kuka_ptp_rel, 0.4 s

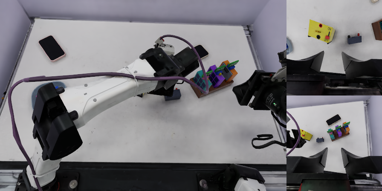R joints -12 44 51 -39 -17 -1, 253 -308 235, 86 11 -50, 5 -99 -13, 52. L joints -56 124 115 -67 -29 -46, 307 -39 129, 54 9 -84, -6 -99 -14, 68. Camera -2 8 698, 44 -3 -90, 0 -100 3

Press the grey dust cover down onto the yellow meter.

R: PTP_REL {A1 1.79, A2 4.12, A3 9.57, A4 -9.24, A5 5.96, A6 -0.53}
R: GRIP(51.7)
L: PTP_REL {A1 -9.50, A2 15.07, A3 7.33, A4 3.47, A5 -14.49, A6 -13.60}
L: GRIP(77.2)
